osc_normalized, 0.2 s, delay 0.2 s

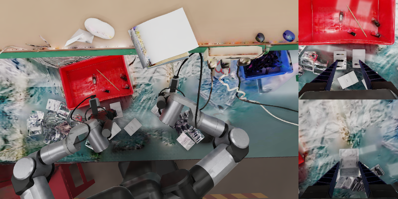R 324 -356 81, 28 -19 -94, -56 -83 0, 60. L 384 1 89, 39 -5 -92, -14 -99 -1, 73. Camera 279 -217 1071, 7 -3 -100, -39 -92 0

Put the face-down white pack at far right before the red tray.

[0.014, 0.121, 0.000, 0.000, -0.002, 0.065, 0.62, -0.002, 0.048, 0.016, -0.002, -0.005, -0.001, -0.42]
